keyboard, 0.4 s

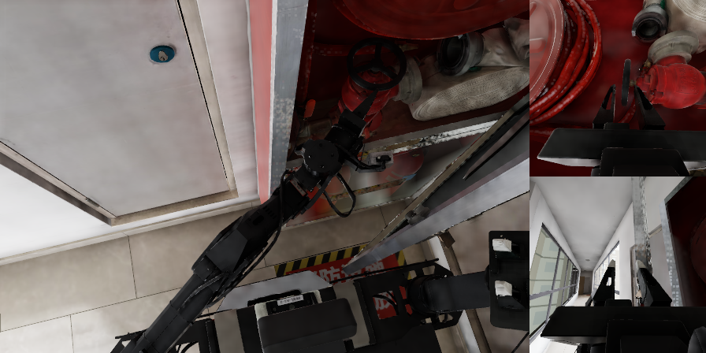R 238 416 44, -60 -79 10, 16 0 99, 31. L 204 696 388, 60 -16 78, 10 99 13, 28. Camera 862, 0 95 32, 100 0 0

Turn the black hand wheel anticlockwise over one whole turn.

L> a32 f26 s26 k1 q8 j5
